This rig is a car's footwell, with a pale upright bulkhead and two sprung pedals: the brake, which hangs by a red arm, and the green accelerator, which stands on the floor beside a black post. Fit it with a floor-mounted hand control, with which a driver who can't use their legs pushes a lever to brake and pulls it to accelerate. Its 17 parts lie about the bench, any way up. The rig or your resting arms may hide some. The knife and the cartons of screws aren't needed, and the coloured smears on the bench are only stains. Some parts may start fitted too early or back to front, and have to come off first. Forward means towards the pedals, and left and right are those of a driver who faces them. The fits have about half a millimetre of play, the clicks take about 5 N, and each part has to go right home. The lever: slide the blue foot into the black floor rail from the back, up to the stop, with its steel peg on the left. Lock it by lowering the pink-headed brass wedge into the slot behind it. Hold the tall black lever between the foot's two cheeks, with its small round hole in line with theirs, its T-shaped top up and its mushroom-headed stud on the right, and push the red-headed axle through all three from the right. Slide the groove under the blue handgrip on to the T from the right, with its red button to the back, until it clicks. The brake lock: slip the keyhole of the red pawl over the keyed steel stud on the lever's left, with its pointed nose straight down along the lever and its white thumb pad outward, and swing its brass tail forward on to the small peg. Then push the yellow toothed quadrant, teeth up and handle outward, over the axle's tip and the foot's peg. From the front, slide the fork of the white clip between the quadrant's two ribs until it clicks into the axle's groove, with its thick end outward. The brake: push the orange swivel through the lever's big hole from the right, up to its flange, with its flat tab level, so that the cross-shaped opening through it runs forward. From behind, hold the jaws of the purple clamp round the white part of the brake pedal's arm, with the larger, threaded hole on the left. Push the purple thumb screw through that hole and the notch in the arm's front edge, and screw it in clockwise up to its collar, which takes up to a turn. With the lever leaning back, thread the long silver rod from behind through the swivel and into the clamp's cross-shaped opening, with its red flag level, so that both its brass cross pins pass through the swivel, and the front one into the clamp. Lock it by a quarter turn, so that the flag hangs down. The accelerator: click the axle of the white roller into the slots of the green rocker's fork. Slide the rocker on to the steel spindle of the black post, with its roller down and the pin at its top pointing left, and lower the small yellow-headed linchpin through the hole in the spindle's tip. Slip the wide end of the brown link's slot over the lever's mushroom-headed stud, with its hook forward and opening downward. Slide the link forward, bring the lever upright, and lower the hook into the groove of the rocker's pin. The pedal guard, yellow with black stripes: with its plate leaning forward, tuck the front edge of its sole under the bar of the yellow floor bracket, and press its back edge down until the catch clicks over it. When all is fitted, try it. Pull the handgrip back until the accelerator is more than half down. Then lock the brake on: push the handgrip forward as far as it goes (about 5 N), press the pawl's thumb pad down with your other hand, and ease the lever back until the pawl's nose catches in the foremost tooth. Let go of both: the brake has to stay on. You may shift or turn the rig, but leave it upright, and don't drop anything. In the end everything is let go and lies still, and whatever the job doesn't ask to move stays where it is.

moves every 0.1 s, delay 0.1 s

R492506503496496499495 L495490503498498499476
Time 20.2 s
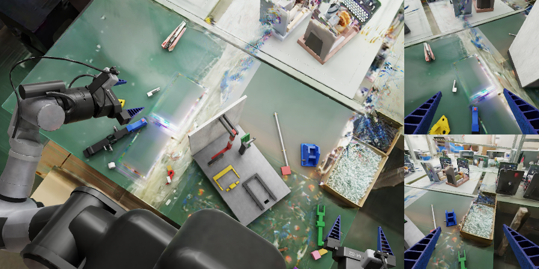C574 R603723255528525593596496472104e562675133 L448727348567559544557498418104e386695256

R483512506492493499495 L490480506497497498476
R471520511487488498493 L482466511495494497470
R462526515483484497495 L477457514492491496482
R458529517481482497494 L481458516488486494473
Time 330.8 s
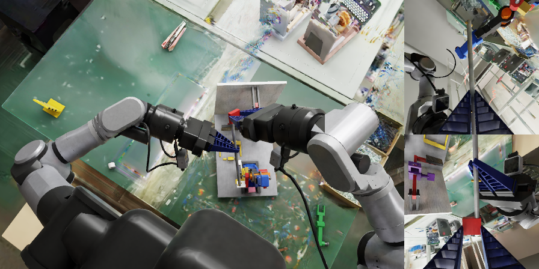C574 R519688317448578535419469450030e588657235 L523705298592517465516565574008e401697286

L500500500500500500493
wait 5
R500499500
R500499500500500500514
R500500500500500500513
R500500500500500500510
hold
hold
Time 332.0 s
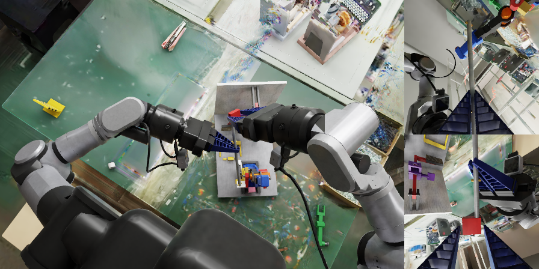C574 R519688317448578535419469449041e589657235 L523705298592517465516565574008e401697286

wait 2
R502498499
R503495498
R505493497e505488494
R506492496e506486493
R509490495
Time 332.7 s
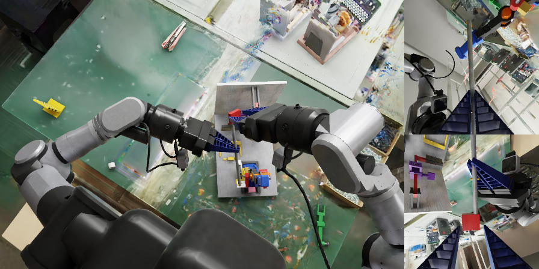C574 R520685316448578535419469450041e590654234 L523705298592517465516565574008e401697286

R509487494
R509485494
R509486494
R506494491504496498496 L494498504494498499493
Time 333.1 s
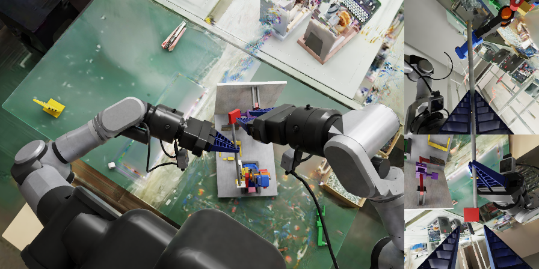C574 R524680313448578535419469450041e592651230 L523705298592517465516565574008e401698285

R502502488508492495500e509494486 L488495509488496497493
R500509480512487492493e512497480 L482494515481494496493
R500512474515483489495 L478492518476493496493
R499514472516481489494 L478494518473493496493
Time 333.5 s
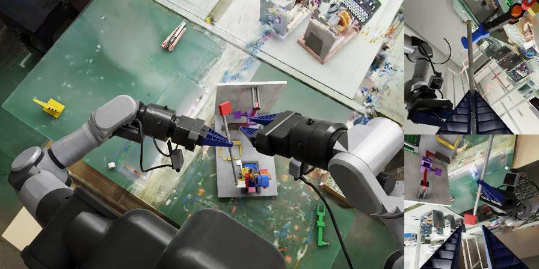C574 R524682306450577539428488432034e596650223 L516701303595504469515581556008e399699280

R499513472516480489500 L479495516472493496493
R499513471516481489495 L480496514471494496493
R499512471517481489500 L481496513471495496493
R499512471517480489500 L483496513472495497493
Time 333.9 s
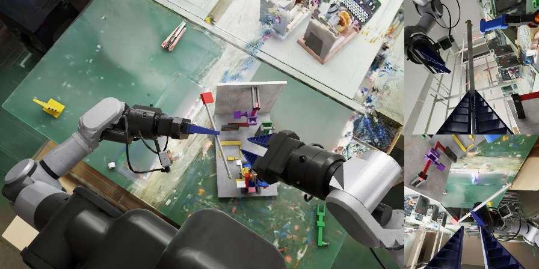C574 R524687294451575544451518415028e600654213 L508699309597487479517597518008e395700274

R499513472517481489500 L484497512472496497493e489493489
R499512476515484490500 L485497511471497497493
R498511479512486491500 L485500509471497498493
R497509487508491494500 L486499508471497498493
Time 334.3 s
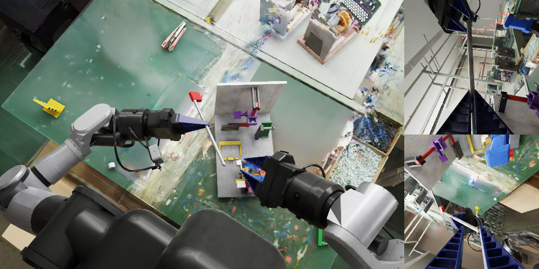C574 R523691285451573548478544413028e603656203 L502697315597477492521595477008e391697269

R496508493505495497500 L487499508471498498493
R495509498503496498500 L488499507472498498493
R494511501502497499500 L488499507472498499493
R493511502 L489499506472498499493
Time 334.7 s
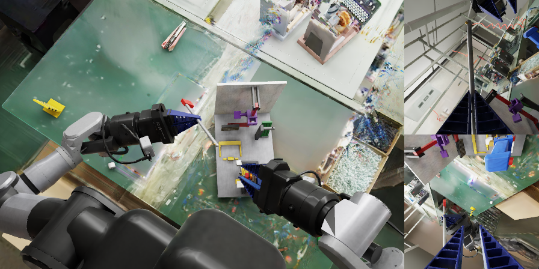C574 R522695284451572550485549414028e603658201 L497696318596474506524576439008e386693265

R494510502500499499500 L490500505472498498493
R496506501 L491501504471499499493
R498502500 L491501504471499499493e486476498
L492501503472498499493
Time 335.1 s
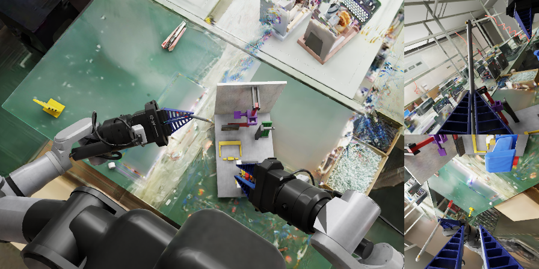C574 R520697284451572549486549414028e603660203 L493696321596478519527543414008e381685262

L493502501472498500493
L494502501471498500493
L495502500471498500493
L495503500472498501493
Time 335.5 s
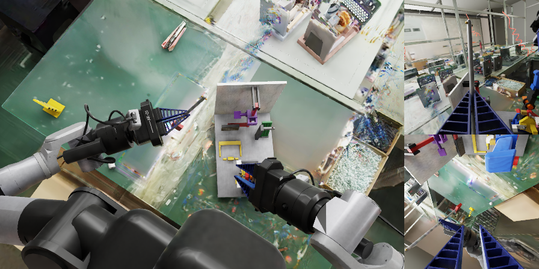C574 R520697284451572549486549414028e603660203 L490697322595489530530502405008e377675262

L496503499472497501493
L497504499472497502493
L498504497472497502493
L498505497472496503493
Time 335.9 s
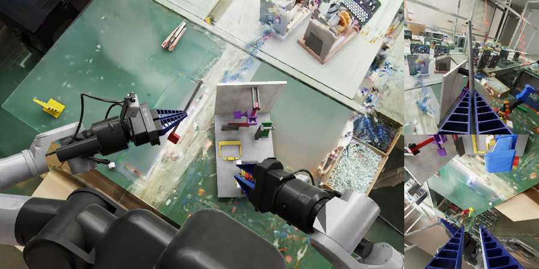C574 R520697284451572549486549414028e603660203 L488699323593506536535463414008e374662264

L499505496472495503493
L500505495473495503493
L501506495473495504493
L501507495473494505493
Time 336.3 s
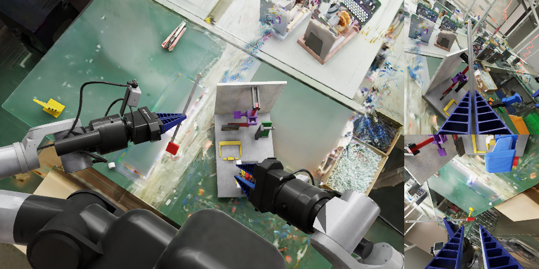C574 R520697284451572549486549414028e603660203 L488702322589527536544434440008e375649268

L502507494473494506493
L503508493473493507493
L504509492474493508493
L505509491475492508493
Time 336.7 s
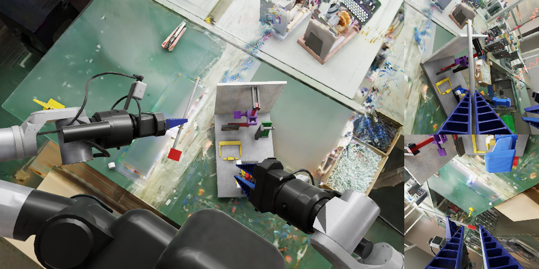C574 R520697284451572549486549414028e603660203 L489705319582549531556421476008e379637276

L505511490475492509493e512489519
L506510489475491510493
L508509490475490511493
L510508491478491512493
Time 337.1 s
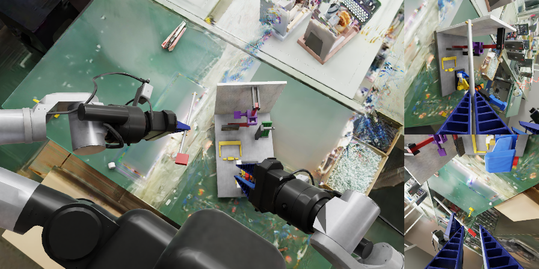C574 R520697284451572549486549414028e603660203 L491710314568571518569430516008e386631286

L509509491478490513493
L511510490479489513493
L511511489480489514493
L512512487481489516493
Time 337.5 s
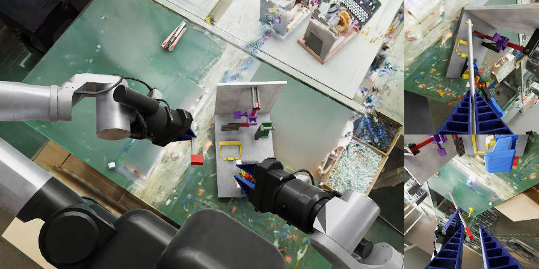C574 R520697284451572549486549414028e603660203 L494716309549587501576456548008e398631299

L514512487482489517493
L514511488486491515493
L513511490489492513493
L510509491492494510493
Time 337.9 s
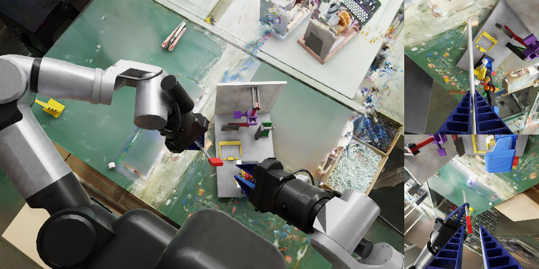C574 R520697284451572549486549414028e603660203 L499721303529595487575487565008e415631310

L508507493494495508493
L506505495495496506493
L505504496496498504493
L503502498498499502493
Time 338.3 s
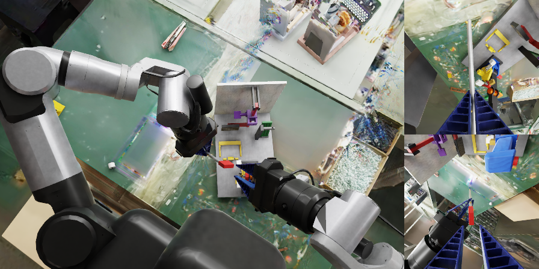C574 R520697284451572549486549414028e603660203 L502723300521596481572498570008e424631314

Le504496500
Le502496499
hold
hold
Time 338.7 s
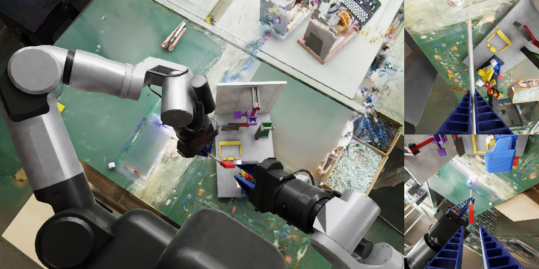C574 R520697284451572549486549414028e602660204 L502723300520596480571499570008e425631314

hold
R496507505
R492513509
R493510506
R495508505
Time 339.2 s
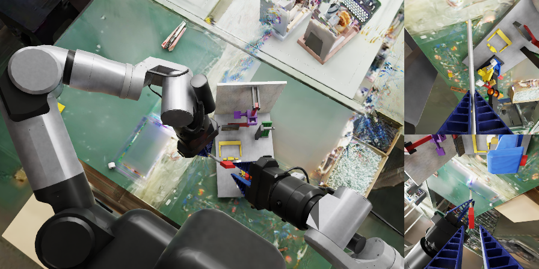C574 R518701286451572549487549414028e601663206 L502723300520596480571499570008e425631314

R495508506501500500500
R495507506
R497504503
R498504503
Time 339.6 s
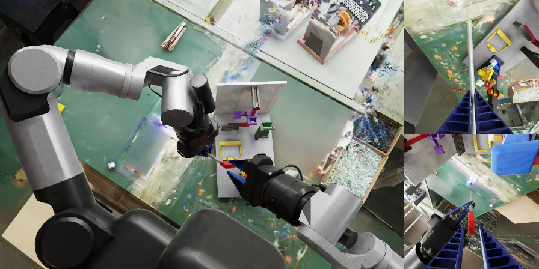C574 R516703288451572550487550414028e601665209 L502723300520596480571499570008e425631314

R498504504
R497505504
R499503503
R498503503
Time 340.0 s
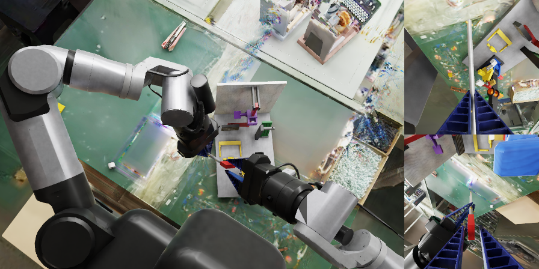C574 R515705289451572550487550414028e600666210 L502723300520596480571499570008e425631314

R498504504
R499502502500501501472
R500500501500501500472
R500500501500500500486
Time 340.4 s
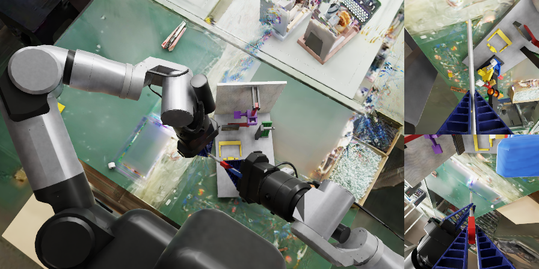C574 R514706290451572550486550415010e600667211 L502723300520596480571499570008e425631314

R500500501500500500491
R500500500500500500491
R500500500500500500491
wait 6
L500500500500500500514
L500500500500500500513
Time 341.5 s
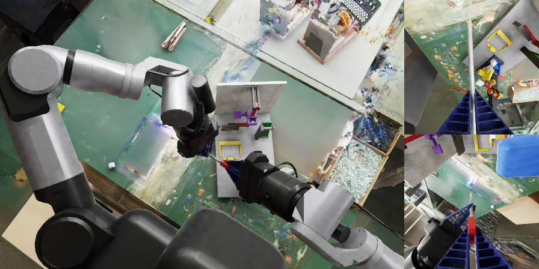C574 R514706290451572550486550415010e599667211 L502723300520596480571499570010e425631314

L500500500500500500510
hold
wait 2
L500498501
L499495501
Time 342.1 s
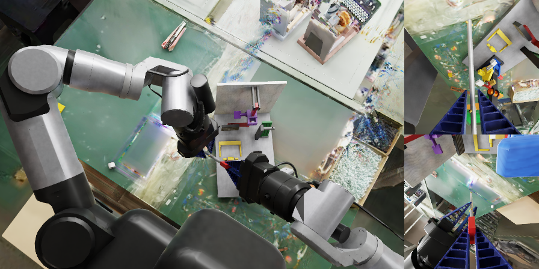C574 R514706290451572550486550415010e599667211 L502723300520596480571500570020e425630314

L498491502
L498489503
L498486504
L497483505
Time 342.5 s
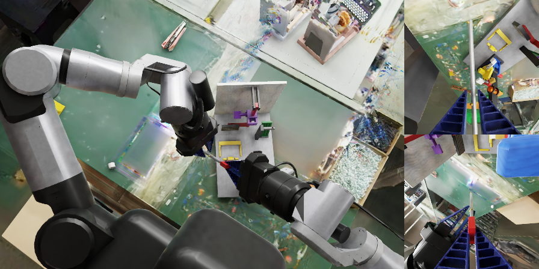C574 R514706290451572550486550415010e599667211 L501719300520596480571500570020e424629313

L497482505
L497482505
R499502497496503504491 L495489506497495500500
R499505493491505507491 L493495506494489501500
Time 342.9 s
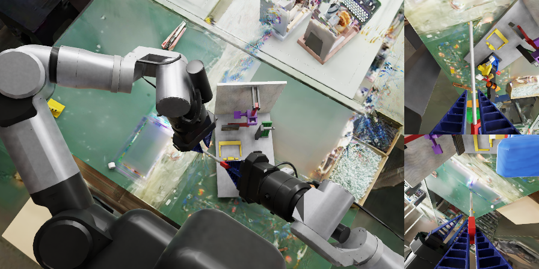C574 R514706290450572549484548414010e600667211 L500712302521596479570501572020e421628312

R498509488485509511491 L487499508489482504500
R498510486481512513491 L484499510486478505500
R497511484479512514491 L483499513485476505500
R497511485479512515491 L483498513485475505500
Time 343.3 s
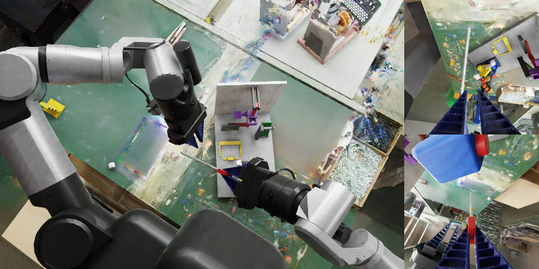C574 R512710284443573538464520409010e600670208 L494711305522592467546520587020e416629311

R496510484478513515491 L482498513485475505500
R496509484478513515491 L482498512484475505500
R495507484478512514491 L482499512484475506500
R495507485478513514491 L482499513485475506500
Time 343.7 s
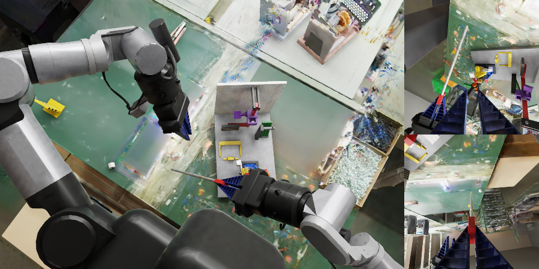C574 R509713277433569526448481417010e599673204 L487710310529585456510543590020e411631309

R495506485478512514491 L483499512485475505500
R495505484477512514491 L482499512485476505500
R495504485477512514491 L484499510487479504500
R494503485477512514491 L487499509489482504500
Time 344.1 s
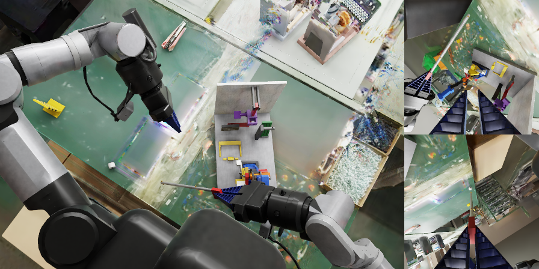C574 R506715270422560518443445439010e599677199 L481709314539577450478560577020e407632307

R495503486477512514491 L490500506491487503500
R495502487477511514491e496512485 L492500505494490502500
R496501488477511514491 L493500504496492502500
R496499489477511515491 L495500503496494501500
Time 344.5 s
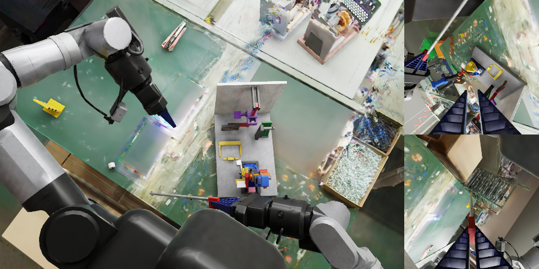C574 R504715265413548513451418471010e598680193 L478708316545574450464566566020e404633306

R497499490476511515491 L497501502498497501500
R498499490476510514491 L497501501
R498499490476510514491
R498499491477510515491
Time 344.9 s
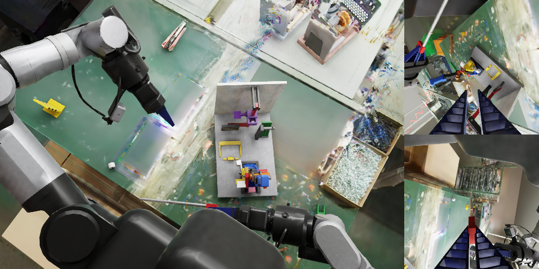C574 R502714261406532513469405509010e596683187 L478708317545573449462567563020e404633305

R499499492477510515491
R501500493476510515491
R502499494476509515491
R502500494476509515491
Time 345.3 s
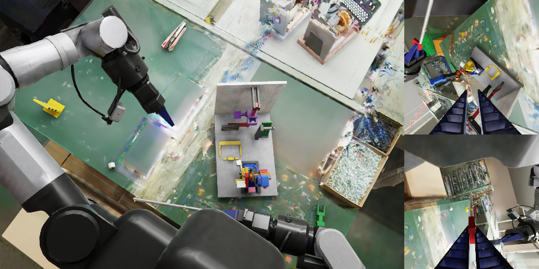C574 R502712258403514519495410543010e594685180 L478708317545573449462567563020e404633305

R503500495477509516491
R504500495477509516491
R505501495477508516491
R506502495477508517491
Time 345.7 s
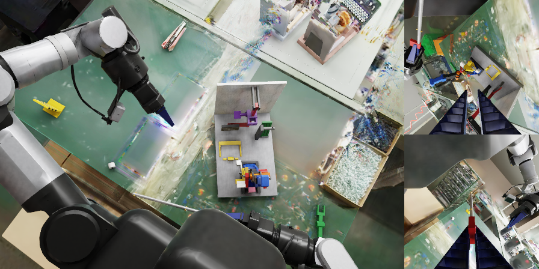C574 R503712256404498529522431569010e591687174 L478708317545573450462567563020e404633305

R508503496477508517491
R508503496477508517491
R510504496478508518491
R511505496478507518491
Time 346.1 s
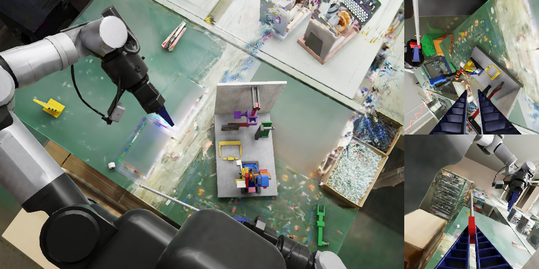C574 R507712255411485543546465582010e588688167 L478708317545573450462567563020e404633305

R512507496478507519491
R512507495479508519491
R513509494479508519491
R514510494480508520491
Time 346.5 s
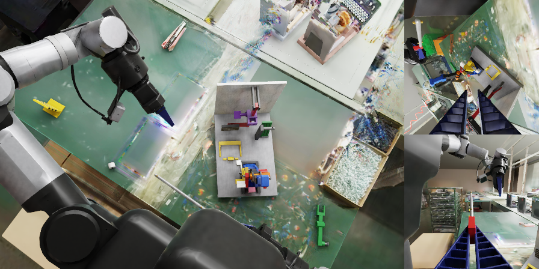C574 R512715254422477559559506581010e584688160 L478708317545573450462567563020e404633305

R516512494480508520491
R516513493480508521491
R517514491481509521491
R518515490482509521491
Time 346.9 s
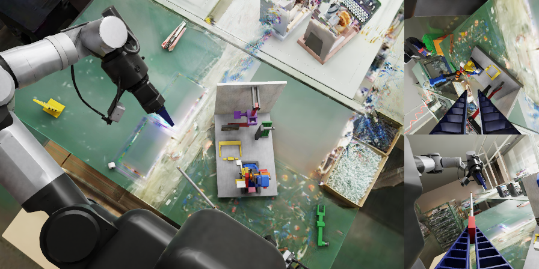C574 R520720251439474574560546566010e580687154 L478708317545573450462567563020e404633305

R519517488482509521491
R519518487482510521491
R519520485483510522491
R520520483484510522491
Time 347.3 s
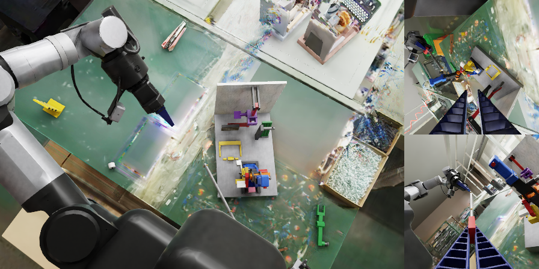C574 R528727246458477588547577542010e575686148 L478708317545573450462567563020e404633305

R521522481484511522491
R520523479485512522491e484497484
R519524477486512521491e483498485
R520523477488512520491
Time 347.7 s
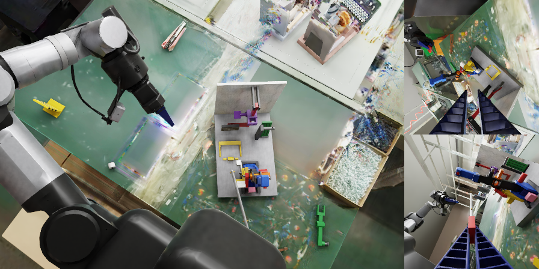C574 R536736238480487597523596518010e570685143 L478708317545573450462567563020e404633305

R516519481490510516491
R511516484492508512491
R507510491495506509491
R505508496497504507491
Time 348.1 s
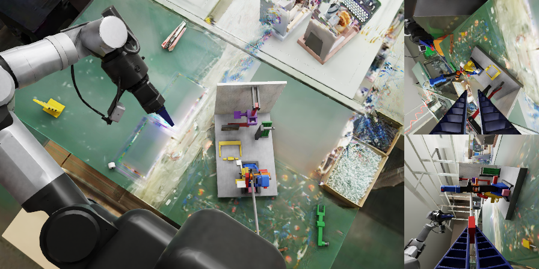C574 R542743231494496600506600505010e567685140 L478708317545573450462567563020e404633305

R504505501498503505491
R503504503498502503491
R501501502
hold
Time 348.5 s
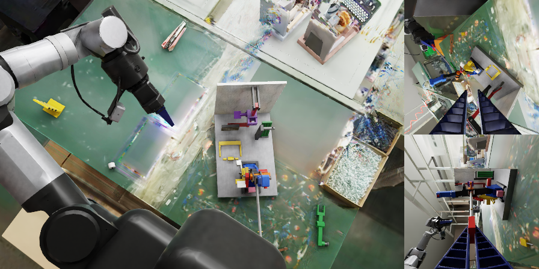C574 R543744232497498600501600502010e566685140 L478708317545573450462567563020e403633305

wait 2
L496501489496497499500
L491501478493494498500
L486504462487489497507
L486506451482484496507
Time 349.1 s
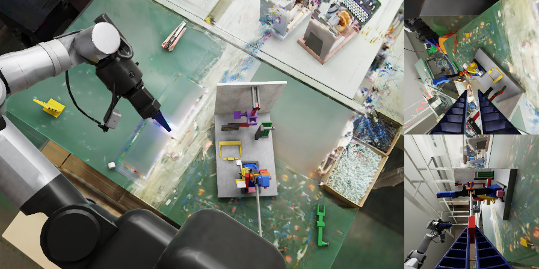C574 R543744232497498600501600502010e566685140 L475708309552567447459574553023e397633300

L490510449479482496506
L495511451478482496500
L500513458477482496500
L505515463477481496500
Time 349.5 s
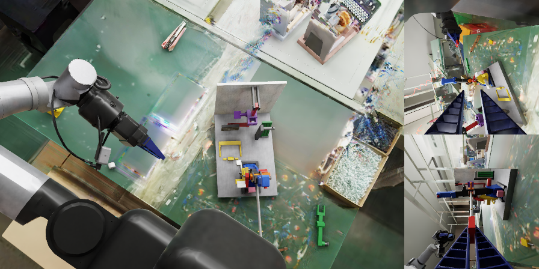C574 R543744232497498600501600502010e566685140 L472712290571546446455588515028e389634292

L510516467480481499500
L509511482487490497500
L518512484484486494500e479546483
L530520482477481492500e474573472
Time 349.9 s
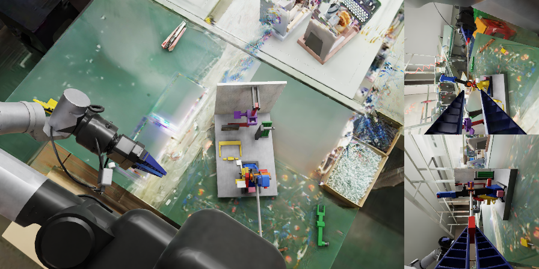C574 R543744232497498600501600502010e566685140 L473716284580537453455589491028e385643287

L544526476470477490500e478591467
L559529479468477489500e489602467
L563529485470479490500e503597468
L555525500477482492500
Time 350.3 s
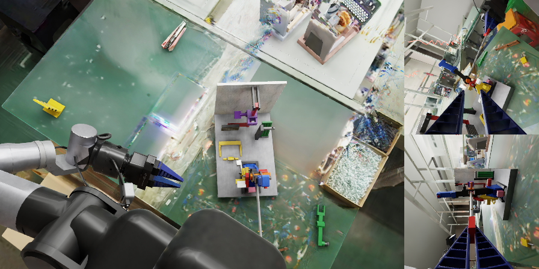C574 R543744232497498600501600502010e566685140 L492727277595511471474580446028e380671275

L549527510480482495500
L549527514482484496500
L548526515483486497500
L541521515488489498500e532543479
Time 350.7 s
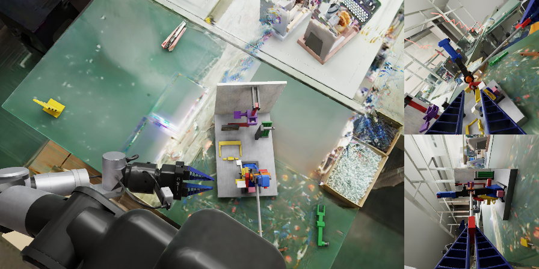C574 R543744232497498600501600502010e566685140 L512738283600501494495563422028e390696266

L533516513491492498500e529534480
L524511513495494499500
L520508509497496500500
L515505505498498500500
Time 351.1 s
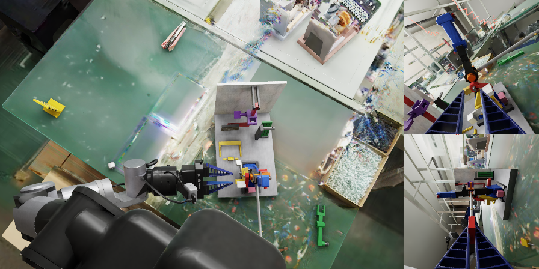C574 R543744232497498600501600502010e566685140 L524742286600499502503555417028e400708261

L512504503
L506503502e506505496
L501502501e503503494
L498501502
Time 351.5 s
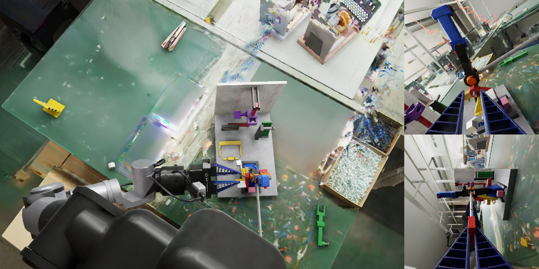C574 R543744232497498600501600502010e566685140 L527743287600498502503555416028e403710261

L499502500
hold
hold
L499502500
L499502500
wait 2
